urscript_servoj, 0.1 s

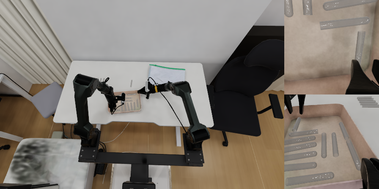R joints 17 162 -97 -85 -65 29, 392 35 54, -2 94 -35, 100 1 -1, 4. L joints -18 120 -46 -6 22 74, 251 217 57, -10 -3 -99, -99 -10 10, 20. Camera -187 -24 1106, 47 3 -88, 4 -100 -1
servoj([0.3013, 2.8337, -1.6878, -1.4756, -1.1359, 0.4993]) # right
rq_move(245) # right
servoj([-0.3063, 2.0894, -0.7978, -0.1109, 0.3803, 1.2850]) # left
rq_move(205) # left

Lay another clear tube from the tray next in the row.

servoj([0.3037, 2.8358, -1.6787, -1.4804, -1.1113, 0.5002]) # right
rq_move(247) # right
servoj([-0.3172, 2.1156, -0.7875, -0.1312, 0.3478, 1.3056]) # left
rq_move(208) # left
